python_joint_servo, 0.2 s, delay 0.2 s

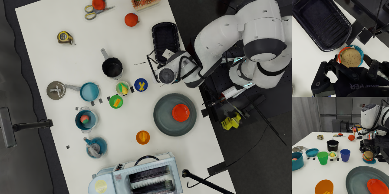R joints -40 20 21 -145 -42 148 -21, 369 -143 51, -22 -19 -96, -65 76 0, 89. Camera 586 53 1369, -3 -8 -100, -95 32 0
arm.servo_j([-0.706, 0.342, 0.372, -2.522, -0.738, 2.582, -0.364])
arm.gripper.move(0.089)

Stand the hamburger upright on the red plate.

arm.servo_j([-0.696, 0.369, 0.360, -2.506, -0.748, 2.594, -0.352])
